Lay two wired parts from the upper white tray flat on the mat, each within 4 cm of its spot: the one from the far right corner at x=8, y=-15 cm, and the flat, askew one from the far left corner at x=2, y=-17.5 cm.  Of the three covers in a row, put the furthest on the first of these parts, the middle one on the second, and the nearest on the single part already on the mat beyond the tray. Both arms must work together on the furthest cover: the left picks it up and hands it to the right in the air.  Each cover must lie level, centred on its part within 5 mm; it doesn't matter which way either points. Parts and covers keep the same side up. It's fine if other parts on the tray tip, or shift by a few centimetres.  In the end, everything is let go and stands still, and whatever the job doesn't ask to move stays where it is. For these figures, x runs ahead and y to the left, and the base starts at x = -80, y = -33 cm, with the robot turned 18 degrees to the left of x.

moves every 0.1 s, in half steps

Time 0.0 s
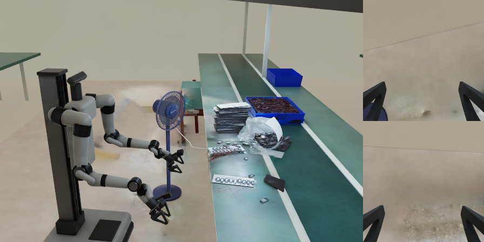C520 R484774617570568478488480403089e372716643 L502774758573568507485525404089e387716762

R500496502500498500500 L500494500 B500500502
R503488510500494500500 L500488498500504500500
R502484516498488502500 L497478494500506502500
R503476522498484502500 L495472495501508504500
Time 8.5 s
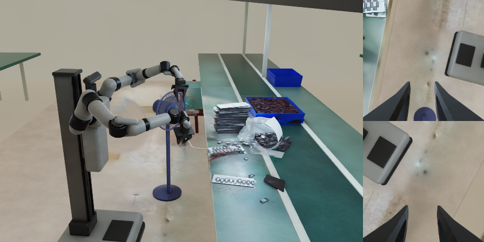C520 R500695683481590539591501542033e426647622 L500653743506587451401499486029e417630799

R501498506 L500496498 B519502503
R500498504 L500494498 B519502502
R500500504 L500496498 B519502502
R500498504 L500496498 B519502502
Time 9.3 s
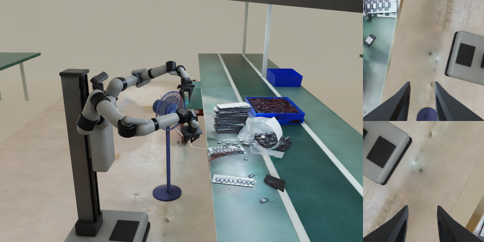C520 R511695684481590539590500543033e438647622 L510653744507587451401499485029e427630799

L500496498 B519501502
L500494500 B520501502
L500496500 B520502502
L500496498 B520502502
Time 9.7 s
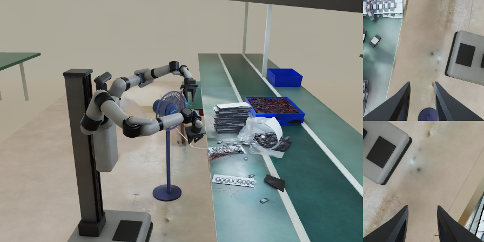C520 R516695685481590539590500544033e443647622 L514653744507587451401499485029e431630799

L500496498 B519502503
L500496500 B519502503
L500496500 B519502503
L500496500 B519502502
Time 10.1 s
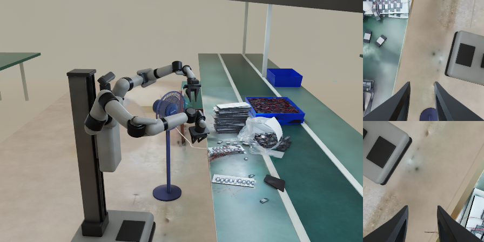C520 R521695685481590539590500544033e449647622 L519653745507587451401499484029e436630799

L500496500 B519502502
L500496500 B519502502
L500496500 B519502502
L500496500 B519502502
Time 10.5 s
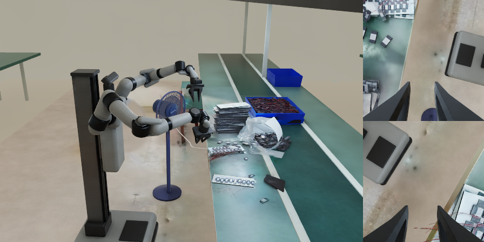C520 R526695686480590539589500545033e454647623 L524653745507587451401499484029e440630799

B519502503
B519502503
B519502503
B519502502
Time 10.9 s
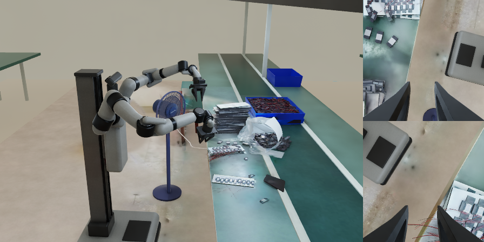C520 R531695686480590539589500545033e459647623 L528653745508587451401499483029e444630799

B519502502
B519502502
B520502502
B520502502
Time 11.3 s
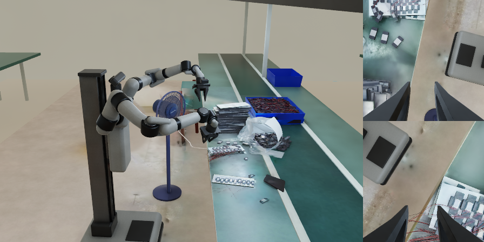C520 R536695687480590539589500546033e465647623 L533653746508587451402499483029e449630799

B520502503
B519501503
B519501503
B519502502
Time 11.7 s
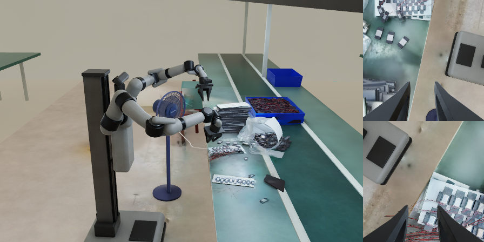C520 R541695687480590539589500546033e470647623 L538653746508587451402499482029e453630799

B519502502
B519502502
B519502503
B519502503
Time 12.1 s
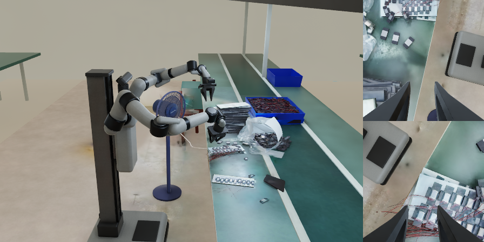C520 R546695688480590539588500547033e475647623 L543653747509587451402499482029e458630799

B519502503
B519502502
B520502502
B520502502
